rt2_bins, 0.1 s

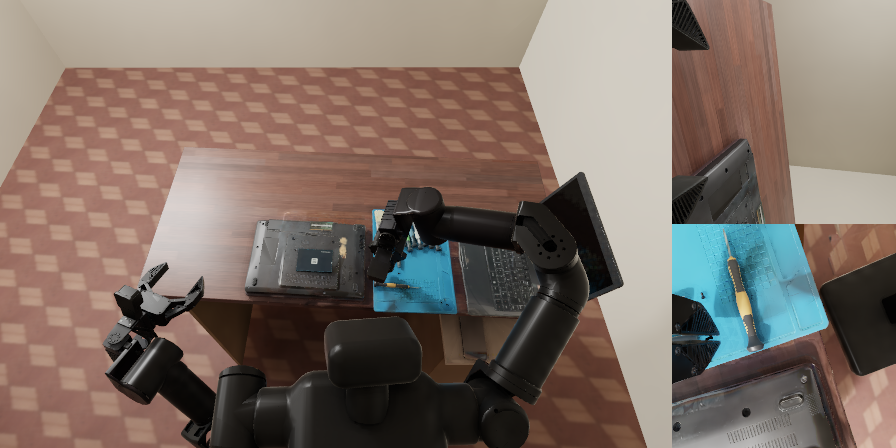R 412 -85 37, 0 0 -100, 36 93 0, 4. L 378 438 122, 90 -36 -25, -38 -93 -1, 103. Camera -91 44 1098, 52 0 -85, -1 -100 -1

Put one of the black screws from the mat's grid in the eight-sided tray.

0 128 128 129 128 128 128 255 128 128 128 128 128 128 0
